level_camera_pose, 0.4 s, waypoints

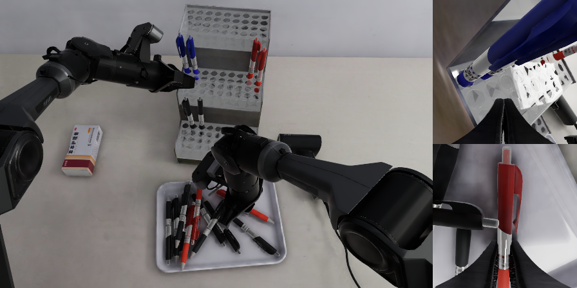R 50 697 274, 9 99 -6, 53 0 84, 9. L -69 554 496, 79 55 27, 59 -58 -55, 0. Camera 718, -1 85 52, 100 2 0
R512674319509599494553500584009 L483638374579555527559442445000

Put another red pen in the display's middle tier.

R512665319509599495554499584000 L482641374578557526561442446000
